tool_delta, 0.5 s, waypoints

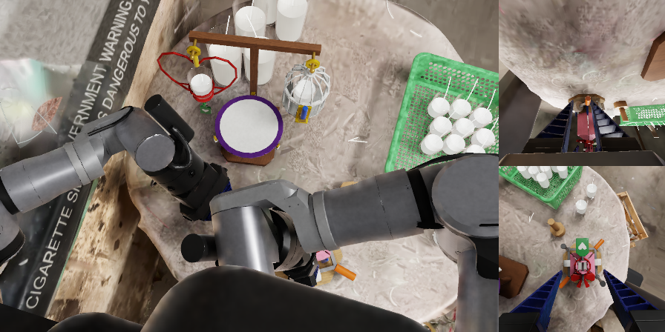R 113 748 97, 49 86 12, 24 0 -97, 81. L -46 839 178, 44 87 -25, 50 -1 86, 36. Camera 914, 0 95 32, 100 0 0

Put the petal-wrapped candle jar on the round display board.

R500501500500500500501 L537486479500500500501
